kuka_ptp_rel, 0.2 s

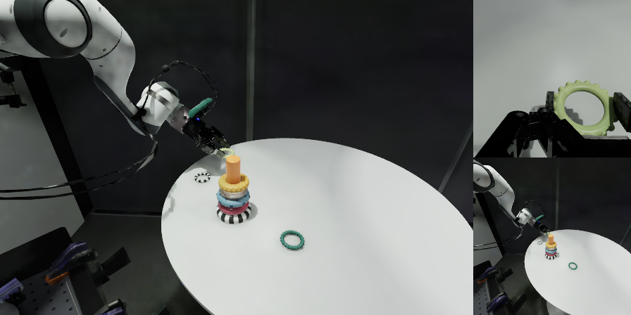R joints 22 47 3 -89 -70 117 -49, 709 126 93, 41 -71 -58, -87 -50 0, 62. Camera 193 -485 512, 60 64 -49, 72 -69 -2

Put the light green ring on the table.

PTP_REL {A1 0.69, A2 3.37, A3 -0.04, A4 3.37, A5 -0.88, A6 0.51, A7 -0.61}
GRIP(22.1)
